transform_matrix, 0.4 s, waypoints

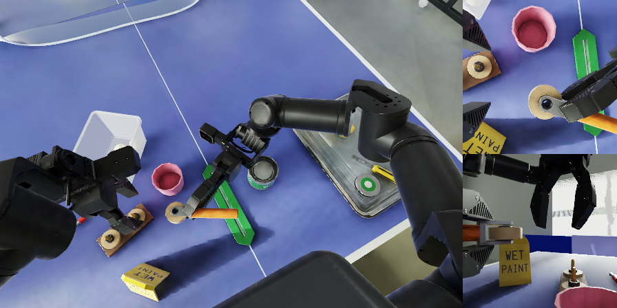R 318 28 134, -44 90 -1, 1 -1 -100, 33. L 382 145 145, -6 -17 -98, -99 14 4, 69. Camera 145 5 756, 39 -20 -90, -45 -89 0
right matrix: 0.899 0.007 -0.438 0.318 0.438 -0.009 0.899 0.028 0.002 -1.000 -0.011 0.134; gripper: 0.033
left matrix: -0.133 -0.989 -0.062 0.382 -0.975 0.141 -0.172 0.145 0.179 0.038 -0.983 0.145; gripper: 0.069

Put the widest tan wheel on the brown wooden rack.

right matrix: 0.899 0.006 -0.438 0.318 0.438 -0.008 0.899 0.028 0.002 -1.000 -0.010 0.134; gripper: 0.000
left matrix: -0.296 -0.950 -0.102 0.342 -0.889 0.312 -0.335 0.080 0.350 -0.008 -0.937 0.177; gripper: 0.070
